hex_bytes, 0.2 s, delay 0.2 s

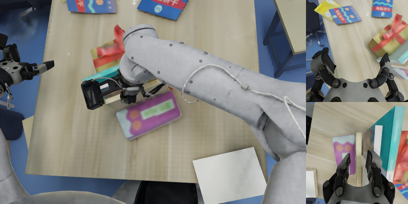R -240 676 204, -51 86 -9, -32 -9 94, 42. L -485 605 316, 32 58 75, 93 -2 -37, 121. Camera 842, -21 95 24, 98 21 0

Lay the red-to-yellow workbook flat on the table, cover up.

6C681C74A8247AF7FBA7B800800800800800800000
